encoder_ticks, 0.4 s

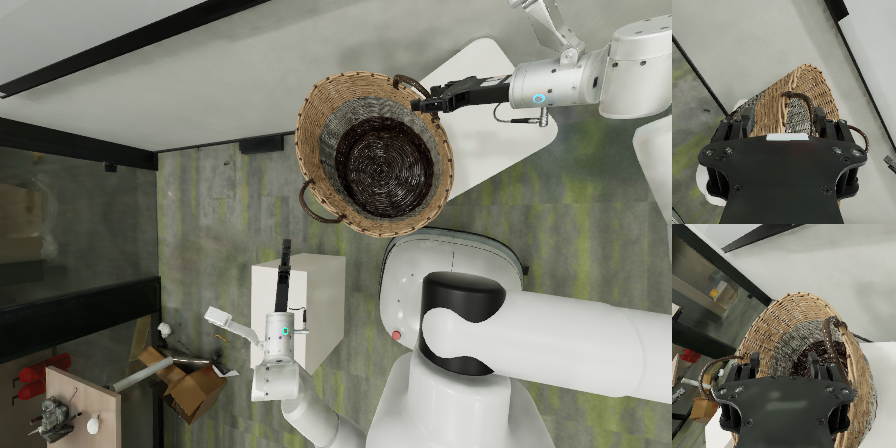R joints -75 -3 84 -116 89 50 40, 61 -562 522, 88 -17 -44, -44 -62 -65, 54. L joints -31 -2 50 -100 -92 40 40, 353 -254 508, 23 -88 -42, -48 -48 73, 57. Camera 23 -349 1035, 37 4 -93, -93 -5 -37
1190,2009,3004,731,3062,2620,2500,54,1698,2030,2614,911,997,2504,2498,57

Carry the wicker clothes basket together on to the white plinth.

1230,2010,3002,764,3004,2595,2506,55,1671,2030,2683,917,973,2433,2506,56
